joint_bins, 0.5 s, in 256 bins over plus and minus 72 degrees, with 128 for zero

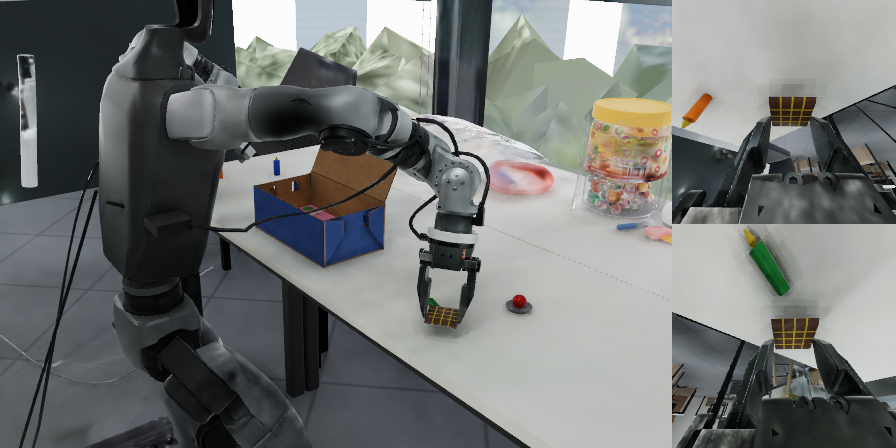R joints -89 -76 110 22 40 52 59, 214 -366 31, -24 -15 -96, 61 -79 -3, 41. L joints -96 82 -118 6 -48 57 -47, 194 351 33, -24 19 -95, -66 -75 1, 41. Camera -351 -951 479, 52 77 -37, 83 -56 -1

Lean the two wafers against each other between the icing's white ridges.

91 111 122 85 125 128 156 88 87 141 132 92 137 127 94 88
